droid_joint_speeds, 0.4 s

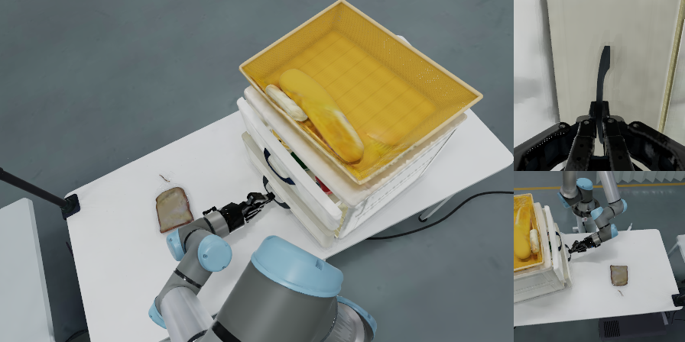R joints 151 -106 -128 -76 32 44, 472 127 102, 58 -71 -40, 26 -31 91, 8. Camera 151 -1 1053, 39 16 -91, 7 -99 -15

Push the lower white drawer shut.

[-0.11, -0.01, -0.04, 0.20, -0.07, -0.17, 1.00]
